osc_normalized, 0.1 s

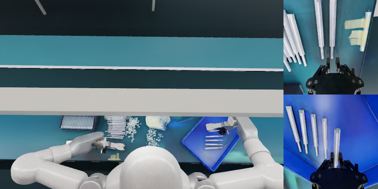R 340 -544 69, 0 0 -100, 100 5 1, 12. L 220 283 31, 0 0 -100, -100 9 0, 14. Camera 67 26 1244, 43 0 -90, 1 -100 0

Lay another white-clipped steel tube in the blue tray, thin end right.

[-0.002, 0.000, -0.034, 0.000, 0.000, 0.000, 1.00, 0.000, -0.012, -0.013, 0.000, 0.000, 0.000, 0.60]
